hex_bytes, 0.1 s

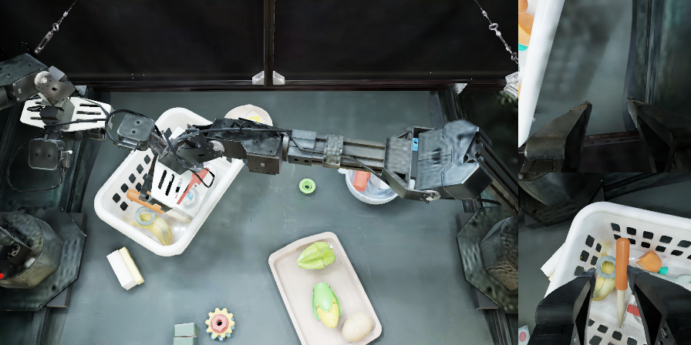R -212 710 318, -69 72 -5, 16 22 96, 30. L -336 714 431, 0 100 6, -100 -1 7, 35. Camera 851, -1 90 44, 100 1 0

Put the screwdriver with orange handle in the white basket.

8087E07748008008008428008008008008008006A2
